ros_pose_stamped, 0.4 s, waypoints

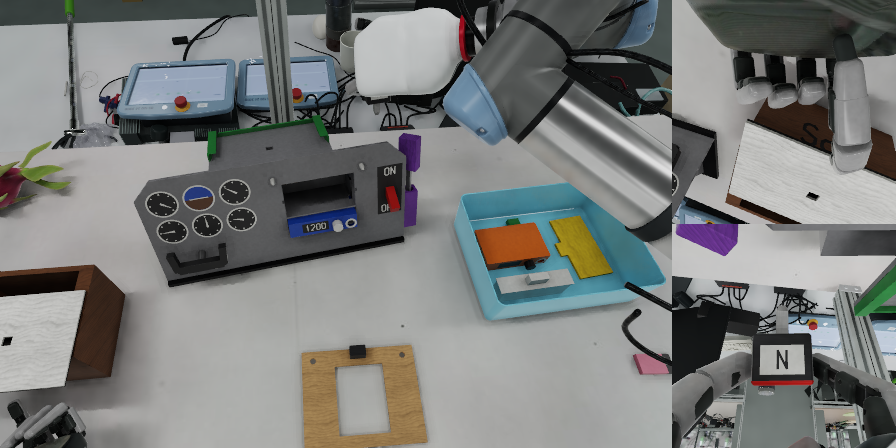R 810 -153 283, 58 9 -81, -15 99 0, 42, tips -6 75 238, -4 139 227, -24 81 150, -42 83 144, -64 89 139. L 357 424 121, 83 54 -9, 4 -21 -98, 30, tips 5 88 231, 2 141 223, 19 91 151, 38 92 152, 53 88 140. Camera 216 -44 794, 53 -4 -85, -6 -100 1
right_pose: {position: {x: 0.8104, y: -0.1530, z: 0.2826}, orientation: {x: -0.072, y: 0.949, z: 0.023, w: 0.306}}
right_gripper: {position: 0.0416}
right_thumb: {thumb_x: -0.0059, thumb_y: 0.0750, thumb_z: 0.2378}
right_index: {index_x: -0.0038, index_y: 0.1387, index_z: 0.2274}
right_middle: {middle_x: -0.0236, middle_y: 0.0808, middle_z: 0.1496}
right_ring: {ring_x: -0.0423, ring_y: 0.0833, ring_z: 0.1442}
right_little: {little_x: -0.0643, little_y: 0.0885, little_z: 0.1391}
left_pose: {position: {x: 0.3572, y: 0.4238, z: 0.1213}, orientation: {x: -0.681, y: 0.285, z: -0.379, w: 0.559}}
left_gripper: {position: 0.0304}
left_thumb: {thumb_x: 0.0054, thumb_y: 0.0881, thumb_z: 0.2311}
left_index: {index_x: 0.0018, index_y: 0.1408, index_z: 0.2231}
left_middle: {middle_x: 0.0185, middle_y: 0.0912, middle_z: 0.1514}
left_ring: {ring_x: 0.0376, ring_y: 0.0919, ring_z: 0.1518}
left_little: {little_x: 0.0527, little_y: 0.0883, little_z: 0.1405}

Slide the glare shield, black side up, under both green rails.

right_pose: {position: {x: 0.8104, y: -0.1528, z: 0.2825}, orientation: {x: -0.073, y: 0.949, z: 0.023, w: 0.306}}
right_gripper: {position: 0.0000}
right_thumb: {thumb_x: -0.0057, thumb_y: 0.0746, thumb_z: 0.2379}
right_index: {index_x: -0.0039, index_y: 0.1383, index_z: 0.2273}
left_pose: {position: {x: 0.3626, y: 0.4247, z: 0.1327}, orientation: {x: -0.588, y: 0.360, z: -0.379, w: 0.618}}
left_gripper: {position: 0.0362}
left_thumb: {thumb_x: 0.0055, thumb_y: 0.0890, thumb_z: 0.2308}
left_middle: {middle_x: 0.0185, middle_y: 0.0912, middle_z: 0.1513}
